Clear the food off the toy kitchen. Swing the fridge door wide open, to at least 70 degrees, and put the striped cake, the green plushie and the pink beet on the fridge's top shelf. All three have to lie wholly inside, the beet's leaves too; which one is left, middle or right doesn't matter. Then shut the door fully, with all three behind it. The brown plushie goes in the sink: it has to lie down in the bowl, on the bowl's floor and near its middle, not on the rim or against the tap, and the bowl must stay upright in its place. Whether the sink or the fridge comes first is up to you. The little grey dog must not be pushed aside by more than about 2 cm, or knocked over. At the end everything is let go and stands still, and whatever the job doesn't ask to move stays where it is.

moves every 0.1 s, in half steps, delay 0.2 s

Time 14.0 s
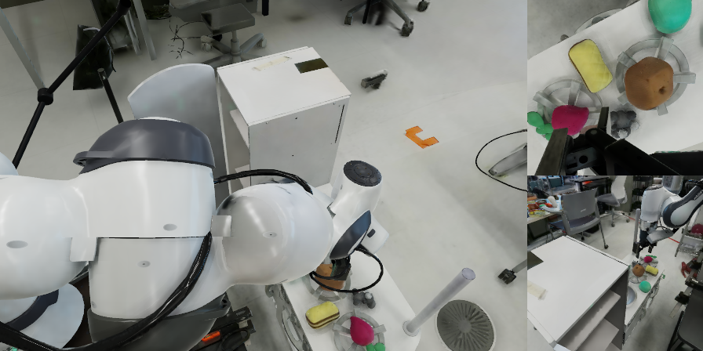C552 R544716352498600500499500600089e475576292

R507528524499494498500
R504528523499494498500
R502530522
R500530523
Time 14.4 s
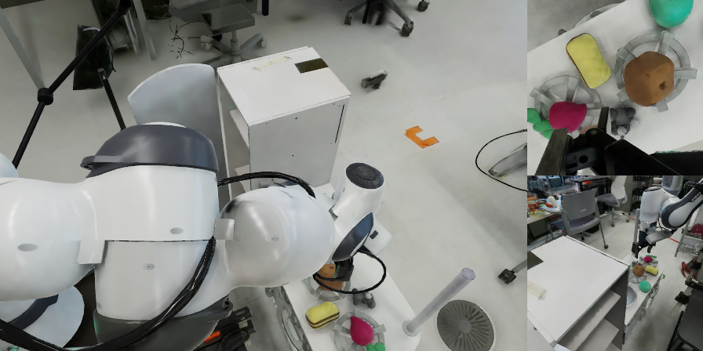C552 R545716352499600500498500600089e476578292

R500530523
R500530523
R502530522
R502530522
R501526521
R503522517
R504518514
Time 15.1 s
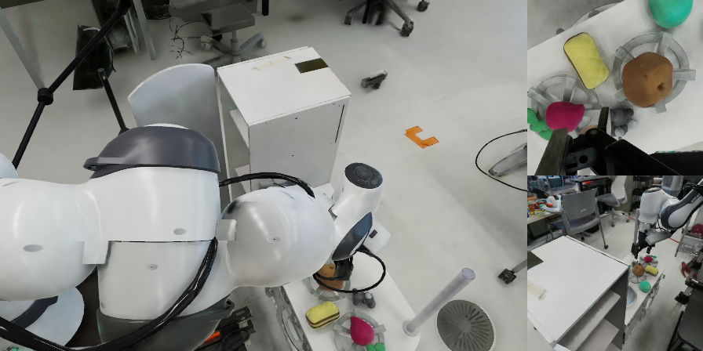C552 R545717354499600501497499600089e476579293

R503516512
R503516512
R501518513
R501518513
R501518513
R501518513
R501518513
R500516512
